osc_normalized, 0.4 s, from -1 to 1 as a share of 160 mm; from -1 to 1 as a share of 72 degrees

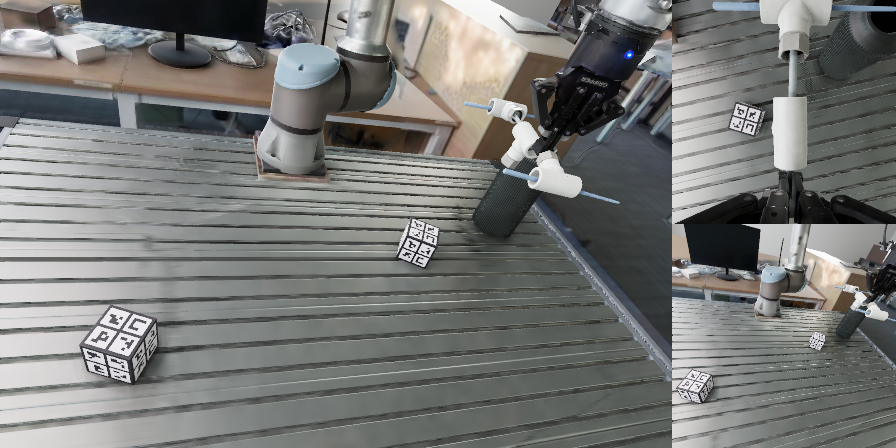R 351 276 294, 0 0 -100, 25 97 0, 5. Camera 774 -192 519, -70 32 -64, 22 95 23

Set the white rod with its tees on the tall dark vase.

[-0.266, 0.377, 0.002, 0.000, 0.000, 0.000, 0.99]
